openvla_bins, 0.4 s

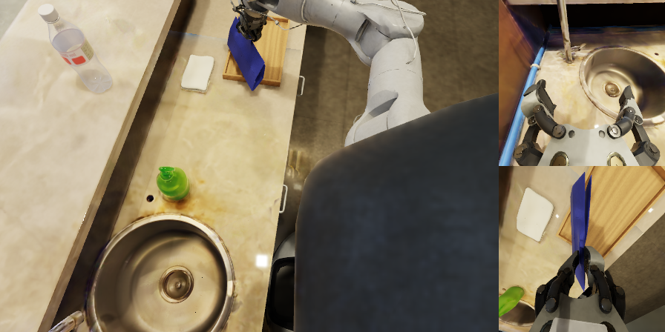R -2 -416 905, -15 8 99, 91 -38 17, 9. L -159 472 576, -92 -15 37, 28 -90 33, 121. Camera 844, 0 -38 -92

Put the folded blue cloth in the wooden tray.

127 100 139 129 142 160 0 128 128 128 128 128 128 255
